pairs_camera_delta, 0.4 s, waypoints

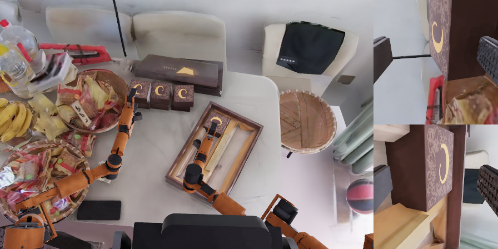R 107 26 1447, 30 -58 76, 22 -73 -65, 71. L -211 -115 1410, 12 -74 66, -5 66 75, 72. Camera 1364, 2 -45 -89

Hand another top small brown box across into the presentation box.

R: grip=+1 | L: position x=+2 y=+19 z=+33 rotation rx=-1.5 ry=-0.2 rz=+0.6 grip=+1
